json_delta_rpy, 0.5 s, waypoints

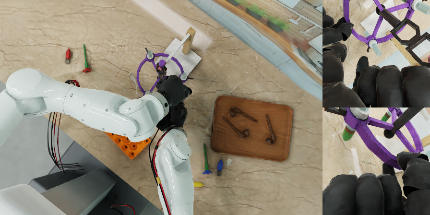R 509 -57 104, 71 71 -2, -3 6 100, 12, tips -22 -120 185, -6 -144 193, -24 -119 109, -11 -114 98, 0 -120 88. L 507 -66 193, -3 3 -100, 100 2 -2, 25, tips -41 135 200, -32 162 194, -32 128 106, -16 126 95, -5 130 83. Camera 352 -123 1292, 9 6 -99, 61 -79 0

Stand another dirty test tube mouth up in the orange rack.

{"right": {"position": {"x": 0.0, "y": -0.1, "z": 0.0}, "rotation": {"roll": 0.1, "pitch": 0.0, "yaw": 0.0}, "grip": 0.00, "thumb": {"thumb_x": -0.2, "thumb_y": -0.3, "thumb_z": 0.0}, "index": {"index_x": -0.2, "index_y": -0.6, "index_z": 0.4}}, "left": {"position": {"x": -36.6, "y": 54.5, "z": -0.6}, "rotation": {"roll": -10.9, "pitch": 0.7, "yaw": 0.0}, "grip": 0.36, "thumb": {"thumb_x": -2.9, "thumb_y": -2.5, "thumb_z": 0.6}, "index": {"index_x": -2.0, "index_y": 3.1, "index_z": 1.2}}}
